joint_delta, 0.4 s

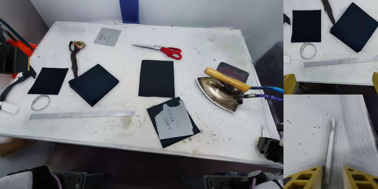R joints -61 53 14 -23 -22 -41, 149 -452 17, 55 -20 -81, -27 -96 6, 25. L joints 13 78 97 -83 6 12, 279 355 293, 45 -1 -89, -1 -100 0, 94. Camera 53 -2 555, 48 3 -88, 2 -100 -2

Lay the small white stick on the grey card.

R500516490527498500501
